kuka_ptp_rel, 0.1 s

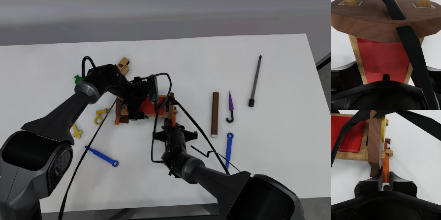R joints 46 134 -68 -76 29 -59, 357 -16 32, 61 -1 -79, -2 -100 0, 12. L joints -19 138 -101 -26 55 92, 427 80 69, -4 -37 -93, 100 -10 0, 80. Camera 177 18 774, 31 -1 -95, -3 -100 0

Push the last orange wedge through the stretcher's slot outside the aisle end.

R: GRIP(0.0)
L: PTP_REL {A1 0.01, A2 0.02, A3 -0.10, A4 -0.06, A5 0.13, A6 0.56}
L: GRIP(68.6)
